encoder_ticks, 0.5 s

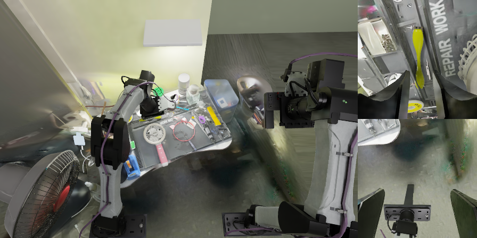R joints -11 85 110 -88 -6 -10, 273 -296 305, 47 1 -88, 1 -100 -1, 87. L joints -12 132 112 -62 13 72, 457 150 38, 8 -25 -97, -99 -10 -5, 30. Camera -11 14 860, 48 0 -88, -2 -100 -1
1919,3021,3304,1051,1983,1929,87,1913,3551,3317,1341,2196,2864,30

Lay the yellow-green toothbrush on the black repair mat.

1919,3021,3304,1051,1983,1929,87,1854,3480,3378,1208,2185,2793,50
